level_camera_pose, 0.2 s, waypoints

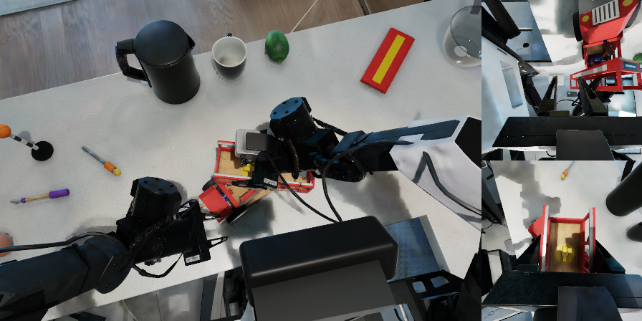R 1 637 168, -72 69 8, 11 0 99, 76. L -39 633 39, 66 74 17, -24 -1 97, 35. Camera 816, 0 96 27, 100 0 0
R500659292428569508511500599076 L490658260566574517476499597035

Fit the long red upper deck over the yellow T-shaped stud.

R500659291429569490486500599035 L490658260565574517476500597036
